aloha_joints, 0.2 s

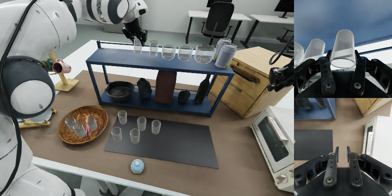R joints 6 -31 -4 -120 -2 103 1, 438 -373 404, 26 2 -97, 5 -100 0, 22. L joints -10 11 -8 -79 2 118 1, 703 214 419, 47 -14 -87, 28 96 0, 52. Camera -36 26 700, 72 13 -68, 19 -98 2
[-0.170, 0.188, -0.147, -1.385, 0.029, 2.064, 0.020, 0.59, 0.100, -0.536, -0.065, -2.098, -0.032, 1.802, 0.023, 0.25]

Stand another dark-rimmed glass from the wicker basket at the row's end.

[-0.181, 0.198, -0.141, -1.397, 0.029, 2.098, 0.019, 0.13, 0.100, -0.536, -0.065, -2.098, -0.032, 1.802, 0.023, 0.25]
